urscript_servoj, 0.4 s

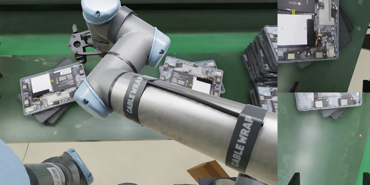R joints -33 -100 -104 -56 82 -46, 456 80 172, 20 6 -98, 96 20 21, 87. L joints -52 -84 -115 -83 93 109, 363 438 178, -19 -9 -98, -93 -31 21, 88. Camera 80 -4 747, 41 -2 -91, -2 -100 1
servoj([-0.5819, -1.7464, -1.8219, -0.9841, 1.4351, -0.8045]) # right
rq_move(1) # right
servoj([-0.9014, -1.4652, -2.0047, -1.4511, 1.6224, 1.9019]) # left
rq_move(0) # left

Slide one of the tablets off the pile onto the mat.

servoj([-0.5516, -1.8174, -1.7867, -0.9388, 1.4156, -0.8560]) # right
servoj([-0.9199, -1.5083, -2.0179, -1.3979, 1.6485, 1.9187]) # left
